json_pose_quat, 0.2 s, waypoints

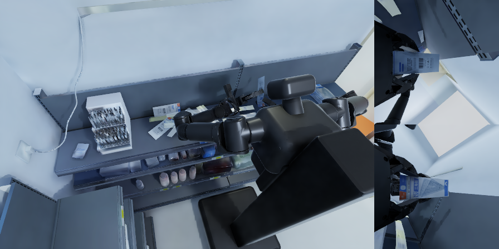R 347 -132 171, 56 71 44, 62 0 -79, 76. L 386 -140 200, 17 -97 15, -61 2 80, 76. Camera -367 512 1027, 59 -14 -80, -23 -97 0
{"right": {"position": [0.347, -0.132, 0.171], "rotation": [0.706, -0.529, 0.042, -0.468], "gripper": 0.076}, "left": {"position": [0.386, -0.140, 0.200], "rotation": [0.697, 0.634, -0.147, 0.300], "gripper": 0.076}}

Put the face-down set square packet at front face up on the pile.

{"right": {"rotation": [0.707, -0.528, 0.043, -0.468], "gripper": 0.063}, "left": {"gripper": 0.062}}
